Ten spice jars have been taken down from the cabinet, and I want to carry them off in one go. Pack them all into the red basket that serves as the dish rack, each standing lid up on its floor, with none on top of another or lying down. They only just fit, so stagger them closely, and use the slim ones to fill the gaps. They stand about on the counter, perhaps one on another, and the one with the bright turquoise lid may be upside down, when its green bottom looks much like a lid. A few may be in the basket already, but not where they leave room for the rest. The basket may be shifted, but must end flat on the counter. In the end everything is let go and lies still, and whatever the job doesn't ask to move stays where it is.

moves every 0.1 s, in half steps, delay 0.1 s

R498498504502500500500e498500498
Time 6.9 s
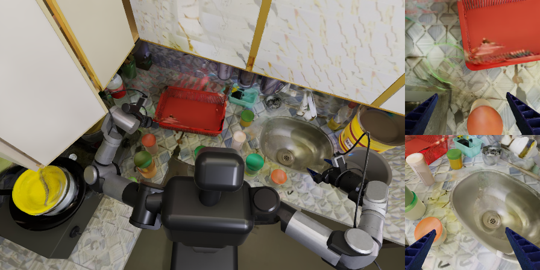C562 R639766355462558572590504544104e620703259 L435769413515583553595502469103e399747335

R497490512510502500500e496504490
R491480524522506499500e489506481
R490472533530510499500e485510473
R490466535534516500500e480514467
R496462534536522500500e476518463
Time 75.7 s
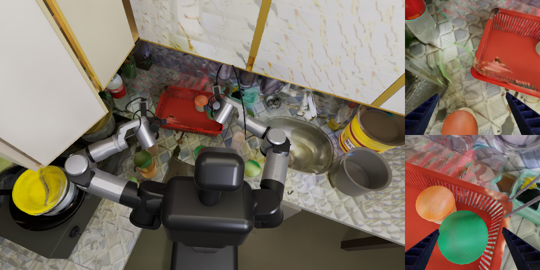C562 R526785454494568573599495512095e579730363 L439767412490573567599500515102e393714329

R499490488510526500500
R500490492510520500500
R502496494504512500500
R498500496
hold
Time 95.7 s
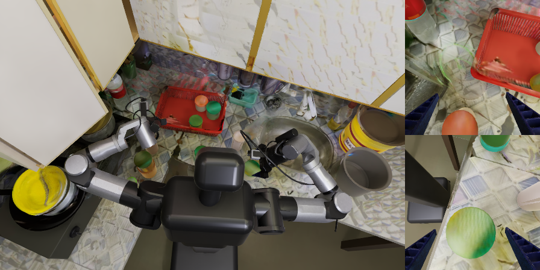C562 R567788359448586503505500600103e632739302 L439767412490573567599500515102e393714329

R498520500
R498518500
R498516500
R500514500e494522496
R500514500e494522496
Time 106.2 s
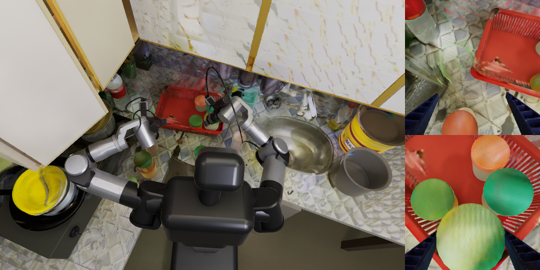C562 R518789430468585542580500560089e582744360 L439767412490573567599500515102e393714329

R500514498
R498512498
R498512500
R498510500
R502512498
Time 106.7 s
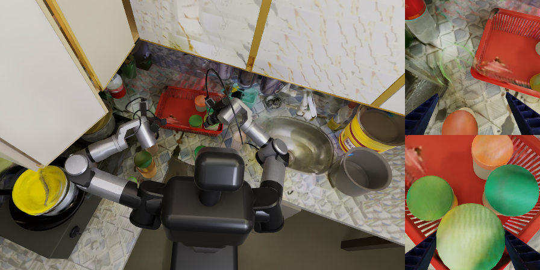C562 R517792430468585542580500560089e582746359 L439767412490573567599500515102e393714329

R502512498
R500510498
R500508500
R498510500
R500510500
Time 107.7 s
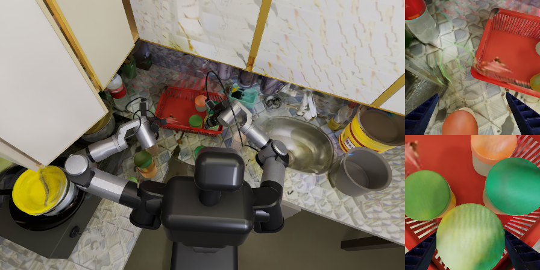C562 R518796430468585542580500560089e582748358 L439767412490573567599500515102e393714329

hold
hold
hold
R502502500500500500514
R502502500500500500507
R500500500500500500505
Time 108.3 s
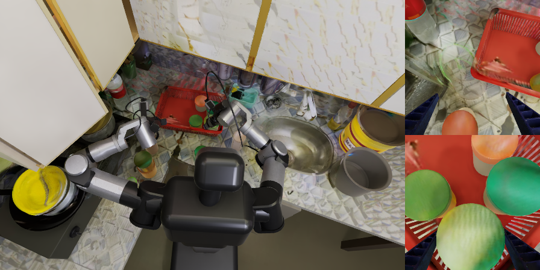C562 R517796430468585542580500560094e582748358 L439767412490573567599500515102e393714329

hold
R500488500
R500476498
R500468498
R502468500
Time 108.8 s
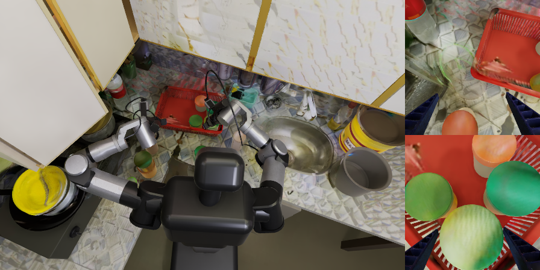C562 R517793430468585542580500560097e582747359 L439767412490573567599500515102e393714329

R502470500
R502470500
R502470500
R502476500
R502490500
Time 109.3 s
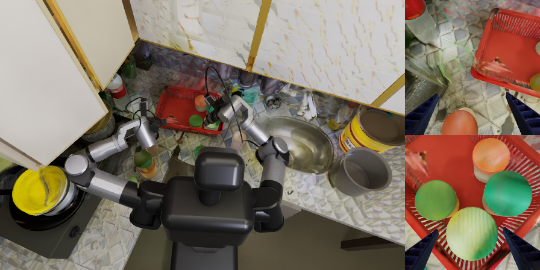C562 R517786430468585542580500561097e581743360 L439767412490573567599500515102e393714329

hold
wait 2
R489498487496498498500e496492502
R456498452490492496500e486478509
R423498410484482493500e475460515
R416506372479476485500e465446518
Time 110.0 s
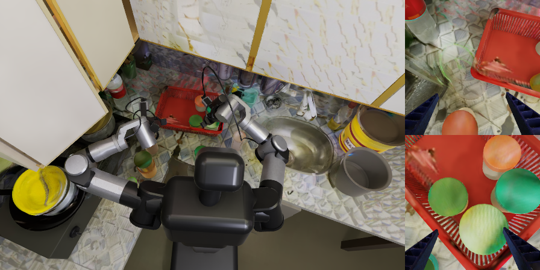C562 R511785423468588535578503563097e579739361 L439767412490573567599500515102e393714329

R439516353475478475500e459438516
R473526351472482469500e459436512
R506526370476488465500e462440508
R525522401484494467500e470450503
R521512441491496478500e482468501
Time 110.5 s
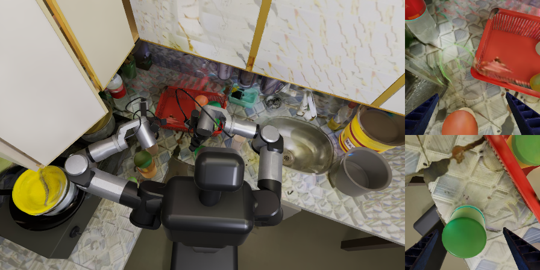C562 R503790385489599508569501572097e570724365 L439767412490573567599500515102e393714329

R511504477498498492500e494488500
R502502496
hold
hold
hold
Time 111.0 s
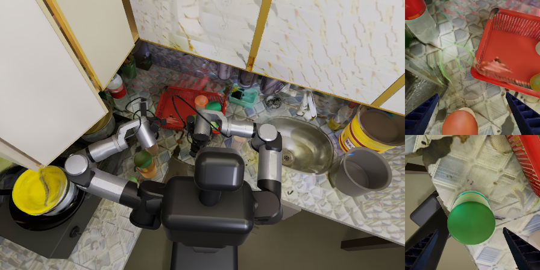C562 R504791382493599507568500573097e568721365 L439767412490573567599500515102e393714329

R502510500500500500507
R500518500500500500507
R500520500
R500518498
R500516498
R500514498e498494500
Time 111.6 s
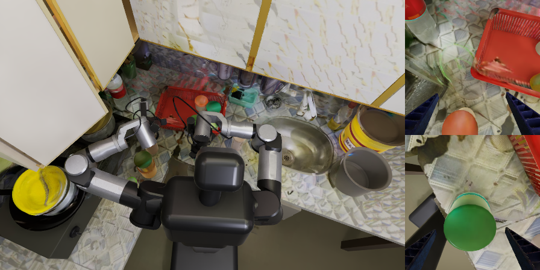C562 R504795382493599507569500573103e568723365 L439767412490573567599500515102e393714329

R498514498e498494500
R502510500
R500510500
R500510498
R500510498
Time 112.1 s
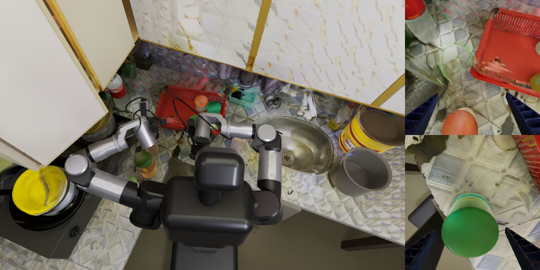C562 R504798382493599507569500573103e568723365 L439767412490573567599500515102e393714329

R498510498
R498510498
R500508498
R500508498
R498510498
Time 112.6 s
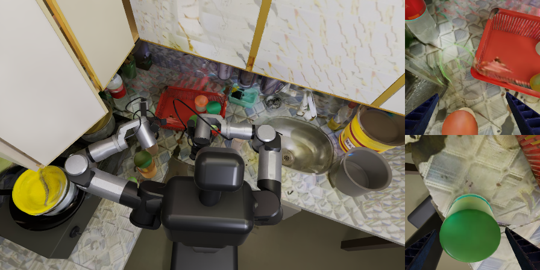C562 R504800382493599507569500573103e568724365 L439767412490573567599500515102e393714329

R498510498
R500508498
R500508500
R500508500
R498504498
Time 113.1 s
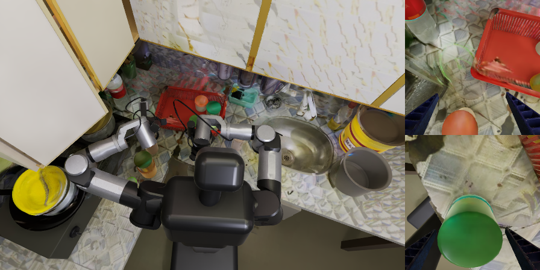C562 R504802382493599507568500573103e568725365 L439767412490573567599500515102e393714329

R498502498
hold
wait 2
R500500500498500500460
R500500500498500500460
R500500498500500500460
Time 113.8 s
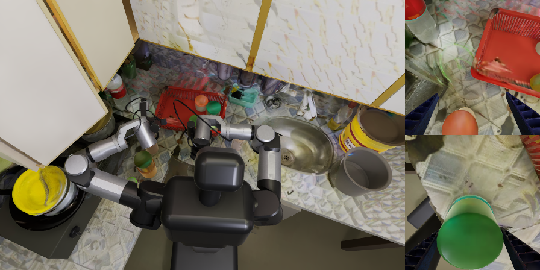C562 R504802382493599507569500573082e568725365 L439767412490573567599500515102e393714329

R500500498500500500460
R500500498500500500460
R500500498500500500460
R500488498
R500476498
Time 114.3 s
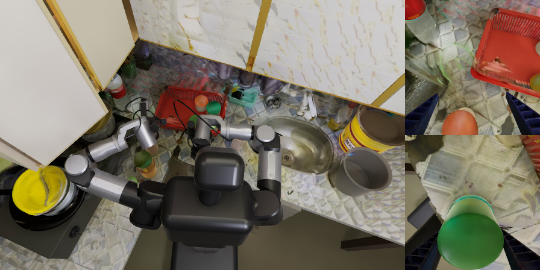C562 R504802382493599507569500573082e568725365 L439767412490573567599500515102e393714329

R500466500
R500474502
R500488502
R500496500
hold
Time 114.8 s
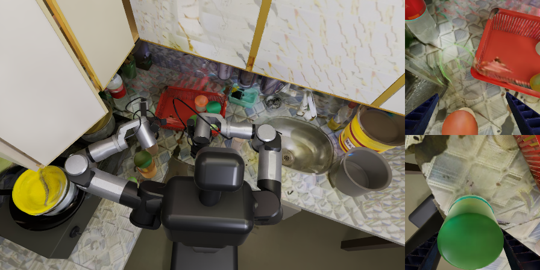C562 R504798382493599507569500573082e568723365 L439767412490573567599500515102e393714329

R500496500
R500496500
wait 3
R498498496498500502490e502502500
R487498485492502508490e506512500
R472498467485506517490e512524499
R458492454479508525490e518536497
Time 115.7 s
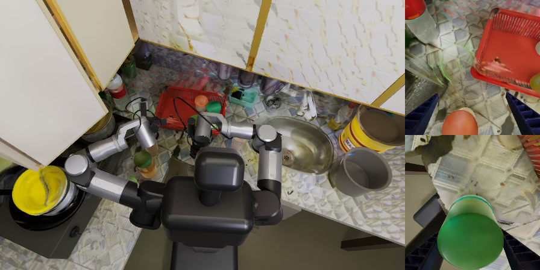C562 R502797380489599503569506572082e569725365 L439767412490573567599500515102e393714329

R449480446474512531490e522548495
R443466441468516538490e528558491
R443452445464518544490e533564486
R448434455462522548490e539570480
R458420468460526550490e541574472
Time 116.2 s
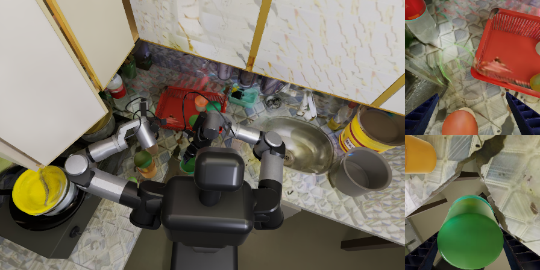C562 R487786365452585479569552551082e578740361 L439767412490573567599500515102e393714329

R473406483458530552490e544578464
R494400502458534550490e546578456
R515396521460536550490e545576448
R536398536462538550490e547574440
R558406547466540548490e547570432
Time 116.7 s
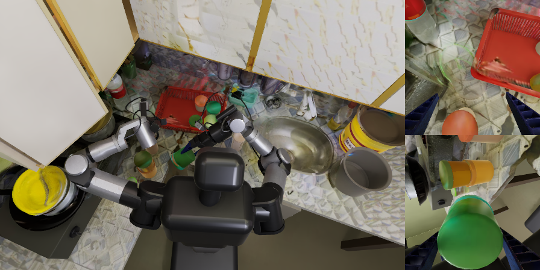C562 R487760366413544475544590506082e589759349 L439767412490573567599500515102e393714329

R579418552468540546490e544564426
R595430553472540541490e542556422
R607442551476540535490e536548420
R610452543477538531490e532540422
R608464535481534527490e528532425
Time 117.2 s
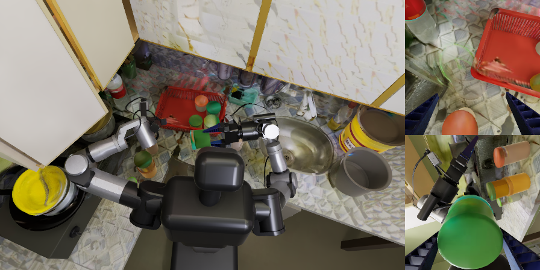C562 R509743378400509500509596475082e598772332 L439767412490573567599500515102e393714329

R599474527485530523490e525524431
R589480520487528519490e519518439
R573488512491522512490e514514449
R552490505494516508490e510508463
R530494503496510506490e507504478
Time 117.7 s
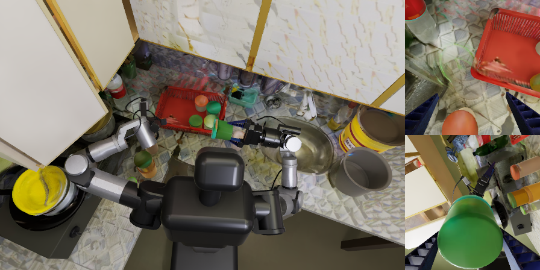C562 R533737384403494525485592464082e603777317 L439767412490573567599500515102e393714329

R512498499e504502490
hold
hold
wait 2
L502500502496504498500
L504500506492506494500
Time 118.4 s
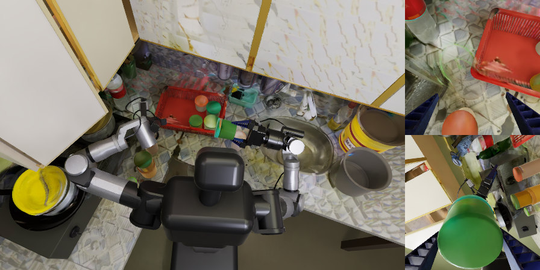C562 R534737383404492526483592464082e604778314 L439767412491574567599500514102e393714329

L500498510492506492500
L500498510492506490500
L498498510492506490500
L498498508494504494500
L498498508496502494500
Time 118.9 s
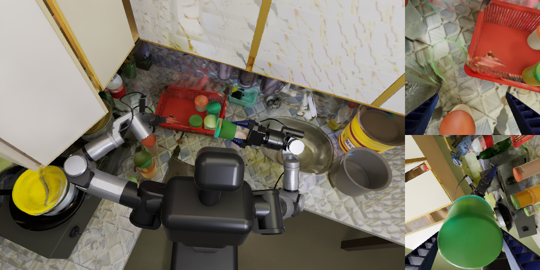C562 R534737383404492526483592464082e604778314 L440767414501579561600494507102e392714329

L502500508494504492500
L500498508492504490500
L502498510491504488500
L500496508498502494500
L500498504
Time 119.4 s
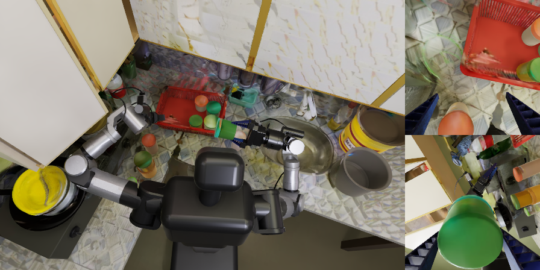C562 R534737383404492526483592464082e604778314 L440767416509583555599487504102e393715330

L500500502500500500500
hold
hold
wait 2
L530502497497500488500e500508506
L607506485492504460500e505532520
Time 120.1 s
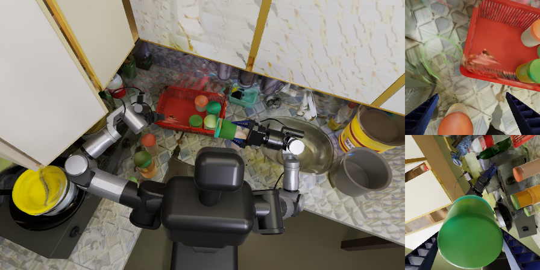C562 R534737383404492526483592464082e604778314 L442767416510583555599485504102e393717331

L696498464484508429500e512562533
L749468436473508405500e520586541
L752422414463506392500e528602539
L718380405455506390500e533606528
L658360412451506400500e535598518
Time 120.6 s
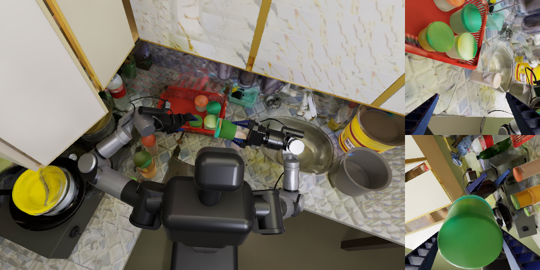C562 R534737383404492526483592464082e604778314 L497757400572560534559421514102e398734338

L597370433458504422500e532578508
L546414462474504453500e520548503
L513466483491502482500e508518500
L500494498
hold
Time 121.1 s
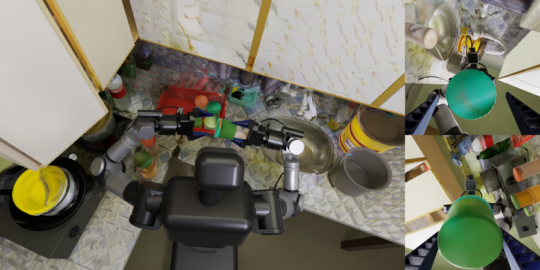C562 R534737383404492526483592464082e604778314 L516735388595526520517408536102e403749341

hold
hold
L508502500
L516502497
L520504493
L516504493
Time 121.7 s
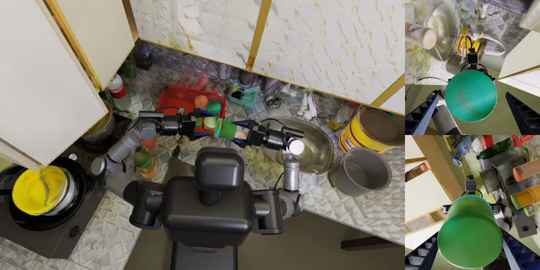C562 R534737383404492526483592464082e604778314 L518735388594525521517408535102e404749341

L512504495
L512502497
L512502497
L512502495
L512502495
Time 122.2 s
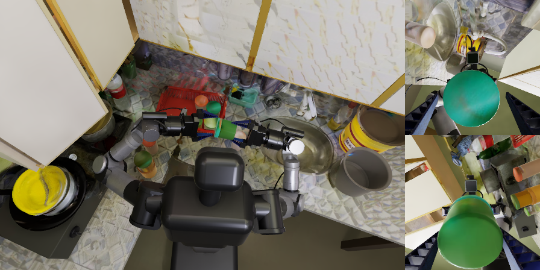C562 R534737383404492526483592464082e604778314 L520735387594525521517408535102e405749343

L510502496
L510502498
L510502498
L510502498
L510502498
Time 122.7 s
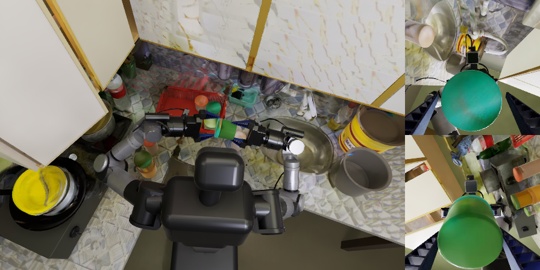C562 R534737383404492526483592464082e604778314 L523736387594525521517408535102e406749344

L510502498
L510502496
L510502496
L510500498
L508500498
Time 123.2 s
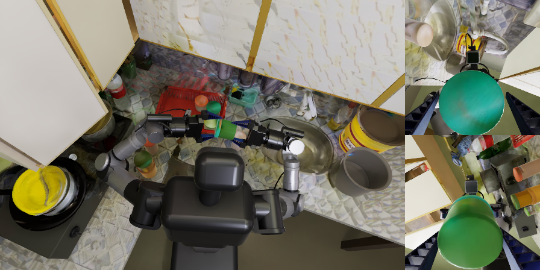C562 R534737383404492526483592464082e604778314 L525736386594525521517408535102e407749345

L504502498
hold
hold
hold
L500502500500500500460
L500500500500500500460
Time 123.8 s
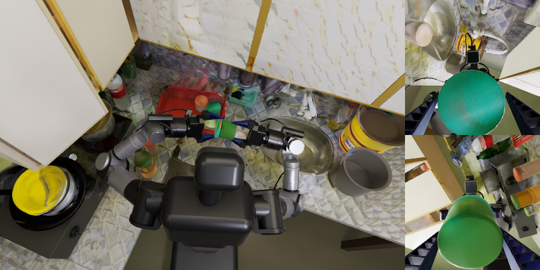C562 R534737383404492527482592464082e604778314 L526736386594525521517408535096e407749345

L500500500500500500460
L500500500500500500460
L500500500500500500460
hold
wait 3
R500500500500498500521
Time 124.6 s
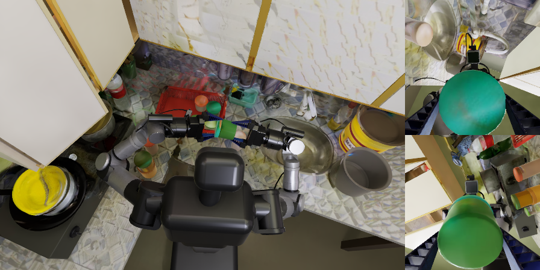C562 R535737384404492527482592464082e604778314 L526736386594525521517408535090e407749345

R500500500500498500521
R500500502500500500518
R500500502
R512500499
R524502495
